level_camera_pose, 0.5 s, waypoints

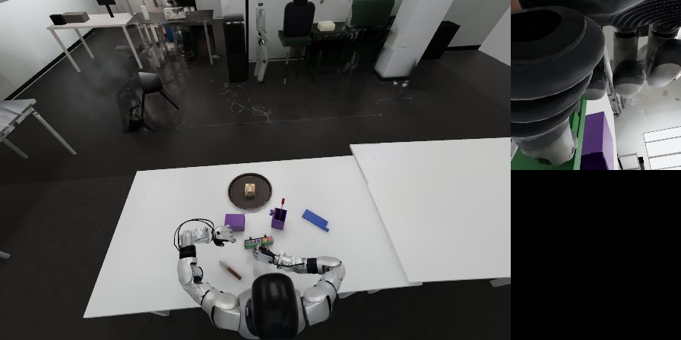R 3 988 351, -18 42 89, 98 4 18, 19, tips -6 -84 130, -7 -116 130, 4 -79 86, 19 -84 84, 33 -87 74. L -146 942 350, 1 100 0, 95 -1 32, 32, tips -13 74 135, -14 120 134, -1 79 85, 14 83 83, 28 83 77. Camera 1062, -1 77 64, 100 2 0
R501747338482542589598504518019t500500500i500500500m500500500r500500500l500500500 L463735337501600500595499532032t500500500i500500500m500500500r500500500l500500500

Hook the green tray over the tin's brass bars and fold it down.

R502747337482542589598504518000 L463735337501600500595499532035t500501500i500499500
